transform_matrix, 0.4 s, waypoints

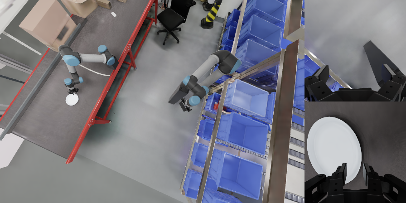R 666 -864 97, 40 -21 -89, -79 41 -45, 28. L 331 602 465, -2 2 -100, -66 -75 0, 85. Camera 607 346 1514, -18 -7 -98, -38 93 0
right matrix: -0.464 -0.790 0.400 0.666 -0.886 0.412 -0.213 -0.864 0.003 -0.453 -0.891 0.097; gripper: 0.028
left matrix: 0.753 -0.658 -0.020 0.331 -0.658 -0.753 0.021 0.602 -0.029 -0.002 -1.000 0.465; gripper: 0.085

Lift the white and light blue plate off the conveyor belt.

right matrix: -0.464 -0.790 0.401 0.674 -0.886 0.412 -0.213 -0.869 0.003 -0.455 -0.891 0.052
left matrix: 0.753 -0.658 -0.021 0.331 -0.658 -0.753 0.021 0.602 -0.030 -0.002 -1.000 0.465
